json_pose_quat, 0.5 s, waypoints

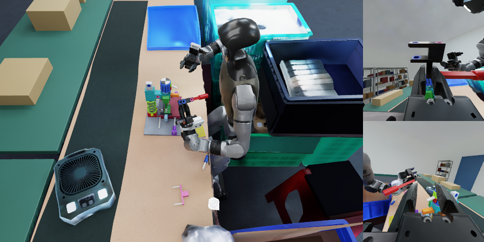R 201 -79 263, 37 89 26, 90 -41 15, 34. L 222 95 246, 20 -72 66, -86 -46 -24, 10. Camera 260 737 948, -3 -61 -79, -100 5 0
{"right": {"position": [0.201, -0.079, 0.263], "rotation": [0.390, -0.478, -0.376, -0.692], "gripper": 0.034}, "left": {"position": [0.222, 0.095, 0.246], "rotation": [0.428, 0.285, -0.297, 0.805], "gripper": 0.010}}

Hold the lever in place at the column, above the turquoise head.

{"right": {"position": [0.221, -0.077, 0.292], "rotation": [0.322, -0.434, -0.436, -0.719], "gripper": 0.040}, "left": {"position": [0.238, 0.099, 0.249], "rotation": [0.467, 0.325, -0.228, 0.790], "gripper": 0.000}}
